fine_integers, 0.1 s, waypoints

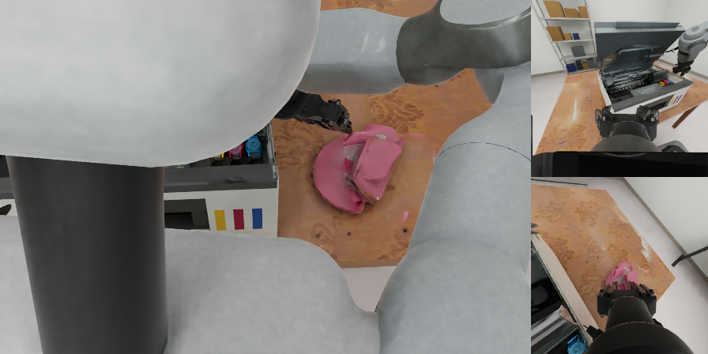R 541 -176 124, 27 -48 -83, -43 -84 35, 34. L 299 325 233, 79 -24 -56, -28 -96 2, 89. Camera -119 -109 1028, 52 5 -85, 9 -100 0
54116,-17596,12419,25989,-5064,5164,3373,29886,32516,23313,26279,-3577,13949,8940

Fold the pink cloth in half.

54122,-17788,12469,25926,-4995,5190,3352,29886,32516,23313,26279,-3577,13949,8940
